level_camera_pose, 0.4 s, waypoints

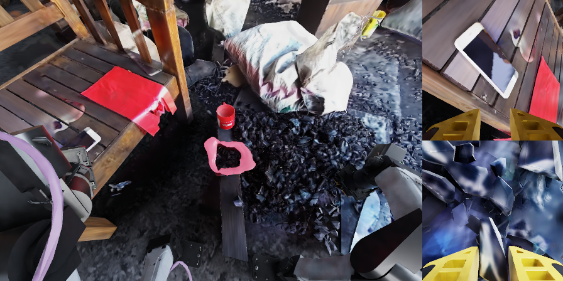R 441 638 134, 18 98 8, 37 1 -93, 20. L -315 298 116, -66 53 54, 3 -69 72, 20. Camera 700, -6 88 47, 100 7 0
R610660284518598508537501407020 L421574279434553554503431572020

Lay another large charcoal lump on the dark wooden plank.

R610659284519598508537500407015 L421575279435554553503432573020
